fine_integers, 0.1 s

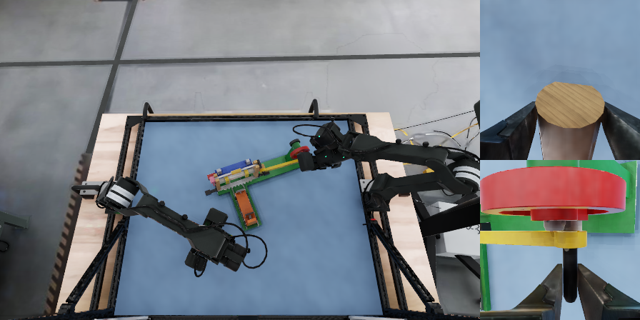R 112 -215 82, 8 54 -84, 28 -81 -51, 10. L -128 135 61, 29 15 -95, -88 43 -20, 45. Camera -301 10 1031, 42 1 -91, 0 -100 -1
11163,-21485,8206,-25501,-3426,-2077,986,-12812,13463,6117,-15233,23679,-429,4543

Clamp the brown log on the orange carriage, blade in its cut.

11166,-21499,8210,-25483,-3443,-2074,280,-12809,13472,6856,-15213,23722,-469,0
